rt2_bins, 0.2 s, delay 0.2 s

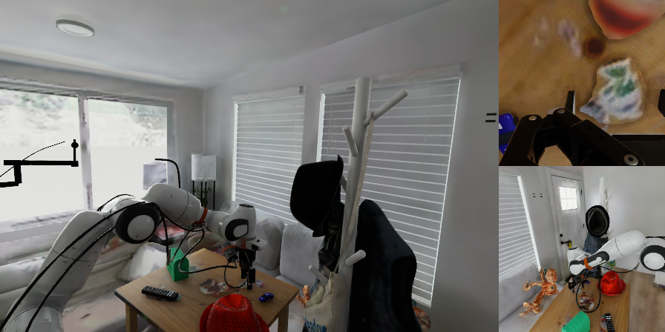R 685 -59 9, -1 -1 -100, 47 88 -1, 83. Camera -38 -744 647, 72 69 -12, 69 -72 3

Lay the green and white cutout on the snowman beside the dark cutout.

0 128 128 128 128 128 128 22
